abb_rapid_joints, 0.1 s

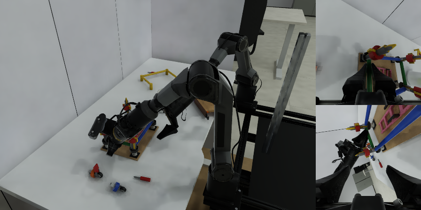R joints 67 123 -79 3 -17 98, 252 234 115, 40 84 -36, -34 -23 -91, 99. L joints 16 97 -49 -71 33 63, 389 301 59, 57 -37 -73, 4 -88 47, 12. Camera -31 842 643, 34 -77 -55, -91 -41 0
T_ROB_R: MoveAbsJ [67.1,122.7,-79.3,3.4,-17.3,98.2], vmax, fine, tool0;
T_ROB_R: g_MoveTo 98.9;
T_ROB_L: MoveAbsJ [15.6,97.5,-48.6,-70.7,33.4,62.9], vmax, fine, tool0;
T_ROB_L: g_MoveTo 11.6;

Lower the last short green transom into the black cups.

T_ROB_R: g_MoveTo 99.8;
T_ROB_L: MoveAbsJ [15.8,97.2,-49.5,-70.4,33.2,62.8], vmax, fine, tool0;
T_ROB_L: g_MoveTo 0.0;
